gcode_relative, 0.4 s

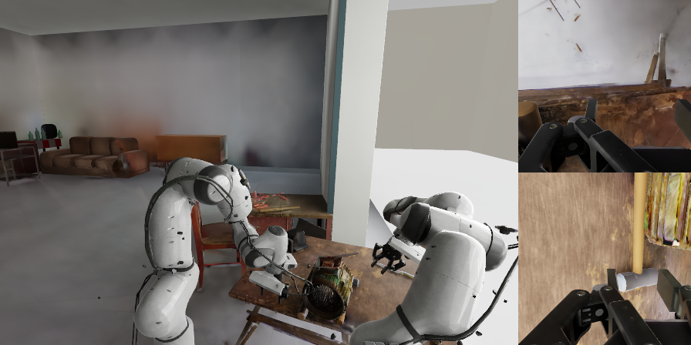R 687 -234 173, -7 48 -88, -1 88 48, 45. L 417 162 86, 17 13 -98, 6 99 14, 75. Camera -499 -203 840, 89 41 -22, 42 -91 0

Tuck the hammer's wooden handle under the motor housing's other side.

G4 P0
